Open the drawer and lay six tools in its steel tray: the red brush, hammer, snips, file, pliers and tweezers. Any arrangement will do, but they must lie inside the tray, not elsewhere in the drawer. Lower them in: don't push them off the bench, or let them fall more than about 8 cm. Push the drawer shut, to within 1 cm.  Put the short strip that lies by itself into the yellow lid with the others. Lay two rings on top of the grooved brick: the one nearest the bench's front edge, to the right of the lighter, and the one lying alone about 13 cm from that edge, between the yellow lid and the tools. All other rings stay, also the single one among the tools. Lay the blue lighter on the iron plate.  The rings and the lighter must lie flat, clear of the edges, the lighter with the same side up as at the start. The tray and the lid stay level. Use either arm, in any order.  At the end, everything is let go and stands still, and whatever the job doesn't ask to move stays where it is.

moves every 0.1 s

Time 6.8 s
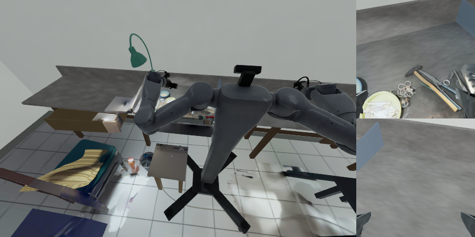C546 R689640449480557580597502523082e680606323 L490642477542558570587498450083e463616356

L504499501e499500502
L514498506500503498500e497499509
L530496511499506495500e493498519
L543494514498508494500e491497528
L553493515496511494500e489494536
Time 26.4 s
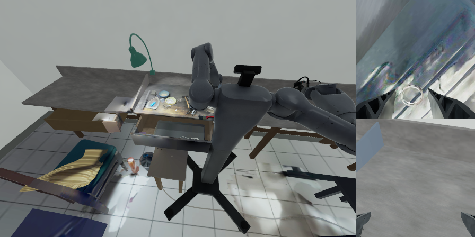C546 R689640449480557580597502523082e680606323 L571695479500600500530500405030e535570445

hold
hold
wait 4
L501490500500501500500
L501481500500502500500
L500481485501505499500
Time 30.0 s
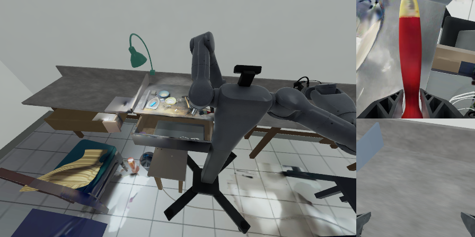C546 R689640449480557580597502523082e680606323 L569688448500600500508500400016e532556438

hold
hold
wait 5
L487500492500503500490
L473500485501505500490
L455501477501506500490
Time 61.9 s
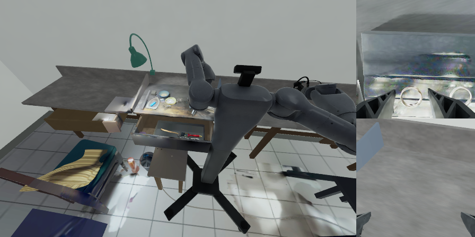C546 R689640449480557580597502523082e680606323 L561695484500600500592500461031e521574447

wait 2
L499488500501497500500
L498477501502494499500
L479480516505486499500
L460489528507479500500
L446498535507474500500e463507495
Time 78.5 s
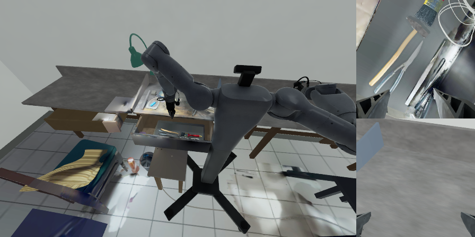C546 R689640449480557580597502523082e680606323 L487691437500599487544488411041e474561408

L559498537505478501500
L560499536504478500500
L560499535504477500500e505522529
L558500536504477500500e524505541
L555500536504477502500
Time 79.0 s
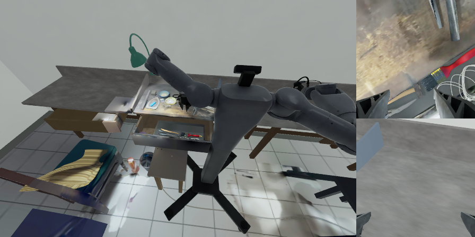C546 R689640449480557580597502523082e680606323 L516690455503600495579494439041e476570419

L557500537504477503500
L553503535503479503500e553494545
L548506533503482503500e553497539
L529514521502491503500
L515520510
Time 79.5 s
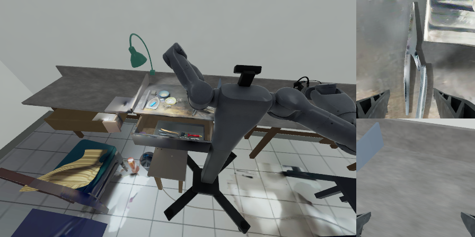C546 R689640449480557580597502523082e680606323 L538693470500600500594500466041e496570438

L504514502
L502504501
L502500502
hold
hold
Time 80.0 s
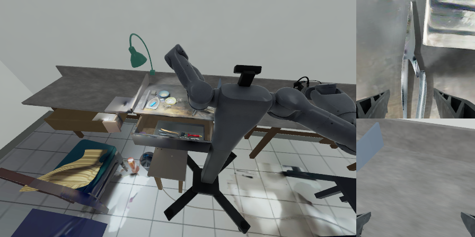C546 R689640449480557580597502523082e680606323 L538696470499600500594500466041e498573440

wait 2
L501511501
L502522502
L501521500
L501515499
L500507500500500500460
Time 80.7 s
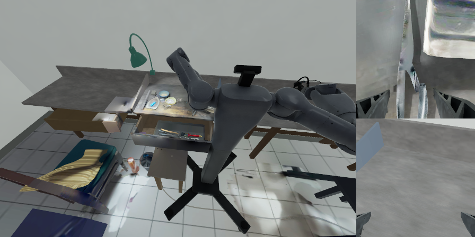C546 R689640449480557580597502523082e680606323 L539703471500600500594500466036e500577442

L500502500500500500460
L500500500500500500470
L500500500500500500470
L500488500500500500471
L500476500
L499463501
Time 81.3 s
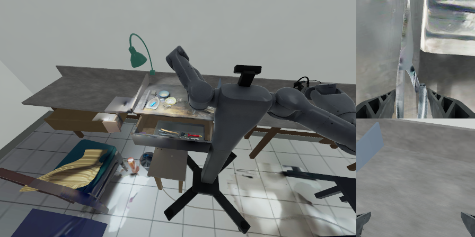C546 R689640449480557580597502523082e680606323 L540697471500600499594500465030e499574441

L499457501
L499473502e498479489
L499491502e501490496
L497500498
L499500499
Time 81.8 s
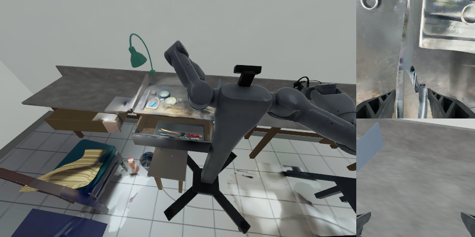C546 R689640449480557580597502523082e680606323 L539689471500600500594500466030e496567436

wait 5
L486500491500508500490
L474500482500516500490
L460500470499522499490
L453499465499527499490
L449500461499529499490
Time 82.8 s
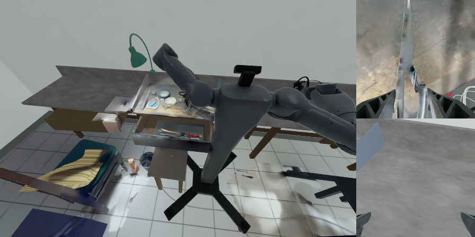C546 R689640449480557580597502523082e680606323 L521689460499600500573501431030e482567425

L449500461499530499490e469489456
L447499460499531499490e483477458
L443498459499532500490
L443499459499532500490
L443498460499531501490
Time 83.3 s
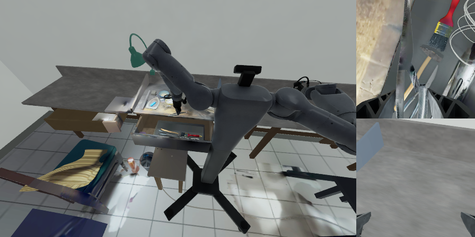C546 R689640449480557580597502523082e680606323 L495689441501600501520500402030e475558408

L444502461500530501490
L444506460499530501490
L456527466499519501490
L467546474499508502490
L486560480
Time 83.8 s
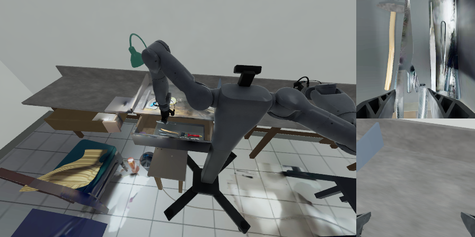C546 R689640449480557580597502523082e680606323 L473702426499600501482500402030e473561407

L496565488
L503566494
L503566492
L503556493
L502545495500497498490
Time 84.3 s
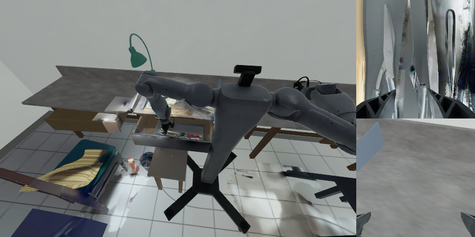C546 R689640449480557580597502523082e680606323 L472732423499600499480499402030e459594399

L501532498501497499490e490565431
L502524499501496499490
L505513501501497498514
L503504504501498498512
L500500502501499500509
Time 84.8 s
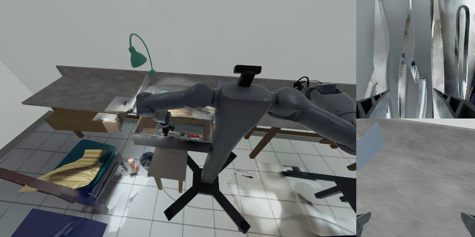C546 R689640449480557580597502523082e680606323 L473740422500600500483500401040e458611381

hold
hold
hold
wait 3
L501487500
L503476500500501499500
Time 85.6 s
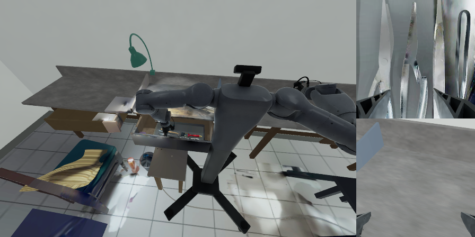C546 R689640449480557580597502523082e680606323 L474737423501600501486501401040e458605386

L500481498499503501500
L500468494499504502500e520440566
L500450492498502502500
L501444497499491502494
L504449495499479501494
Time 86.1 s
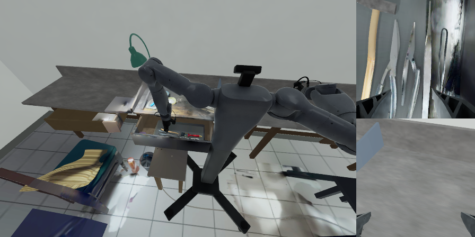C546 R689640449480557580597502523082e680606323 L476717421500600499495500400037e466576409

L507455490500467501500
L507458487501457501500
L506467475501454500500
L503474469501455501500
L501486460500454500500
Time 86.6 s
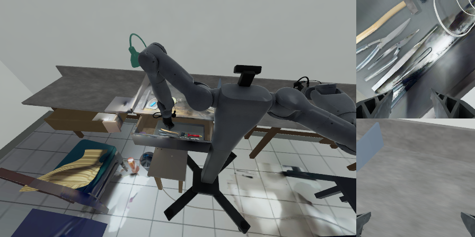C546 R689640449480557580597502523082e680606323 L480700409500600500569500427035e471559401

L499493458500454500500
L498501455499453500500
L497505457500453500500
L499523470500473499500
L500539483499493500500
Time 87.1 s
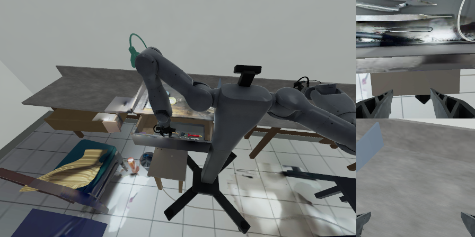C546 R689640449480557580597502523082e680606323 L478705391499600500599501486035e468562394

L502539494
L503531498
L501516500
L500505500
hold
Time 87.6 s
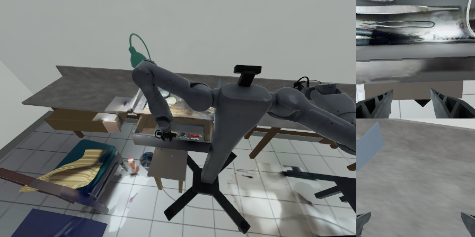C546 R689640449480557580597502523082e680606323 L479715390500600500599500486035e462574394

hold
hold
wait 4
L504500516503500499500
L507500531505500499500
L510500543506500499500
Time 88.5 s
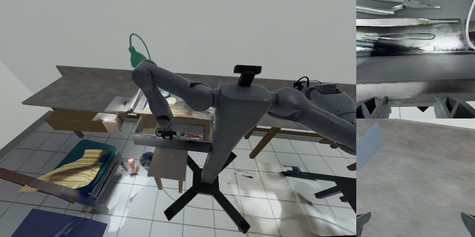C546 R689640449480557580597502523082e680606323 L480715396500600502599500487035e462574394

L512500550508500499500
L514500559511501498500
L515499556510501498500
L512499551508500498500
L512499550508500498500
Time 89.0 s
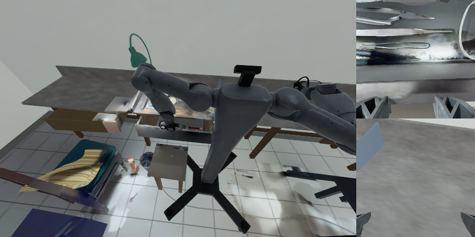C546 R689640449480557580597502523082e680606323 L485715420502599515599500487035e460579393

L512499552509500499500
L514499553509500498500
L514498552509500498500
L513498552509500498500
L511498543507500498500
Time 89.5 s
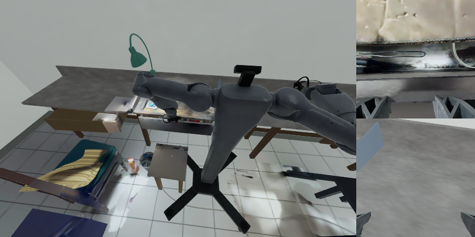C546 R689640449480557580597502523082e680606323 L491716443504596527599500486035e458589392

L508498534505500499500
L505498522
L504499515
L502499505
L500498499
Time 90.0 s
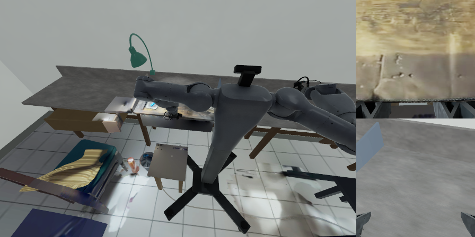C546 R689640449480557580597502523082e680606323 L492715451504595530599500487035e458594392

L500499497
L500500497
L500500498
hold
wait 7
L499492489
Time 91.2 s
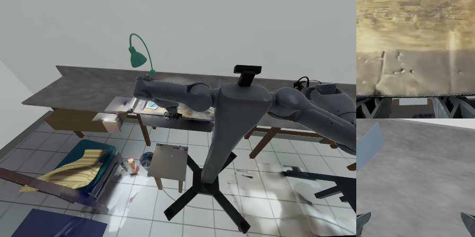C546 R689640449480557580597502523082e680606323 L492714450504595531599500487035e458590392

L498483478
L497466477498500501540
L498452483497500501540
L499443494498501501533
L499442498498501502514
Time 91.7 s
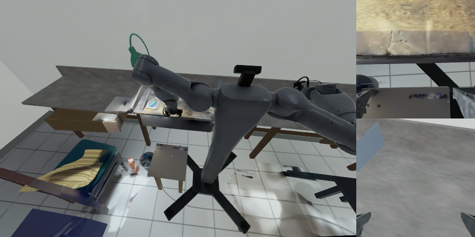C546 R689640449480557580597502523082e680606323 L492694441505596526599499487079e464567390

L499451502500501502505
L499462503500501501500
L499480502
L499493503
hold
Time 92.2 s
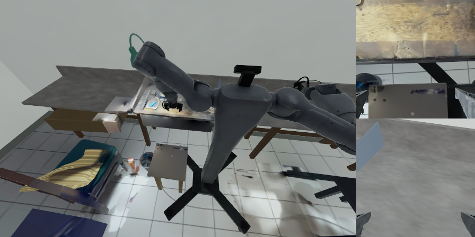C546 R689640449480557580597502523082e680606323 L492682441504597525599500486082e471554385

hold
hold
hold
hold
hold
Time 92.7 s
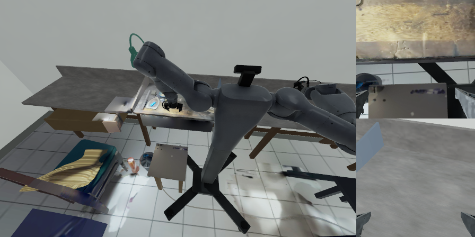C546 R689640449480557580597502523082e680606323 L492682441504597525599499486082e471554385

hold
hold
hold
hold
hold
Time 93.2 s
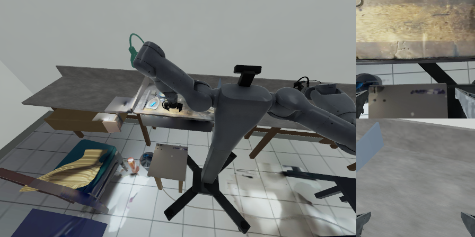C546 R689640449480557580597502523082e680606323 L492682441504597525599500486082e471554385

hold
hold
hold
hold
hold
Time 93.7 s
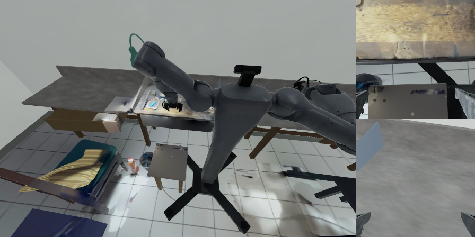C546 R689640449480557580597502523082e680606323 L492682441504597525599500486082e471554385

done
